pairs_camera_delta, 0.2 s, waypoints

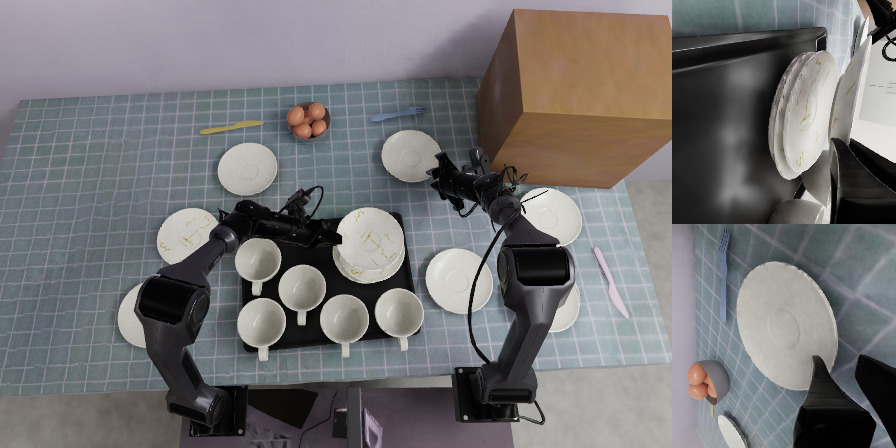R 243 -114 1090, -32 -23 92, 40 85 35, 28. L 0 34 1003, 85 21 48, 53 -30 -80, 3. Camera 1033, -2 -37 -93

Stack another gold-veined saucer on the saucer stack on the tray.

R: position x=+0 y=+0 z=+0 rotation rx=-0.1 ry=-0.1 rz=+0.0 grip=+1 | L: position x=+0 y=+2 z=+6 rotation rx=+0.1 ry=+0.3 rz=+0.7 grip=-3
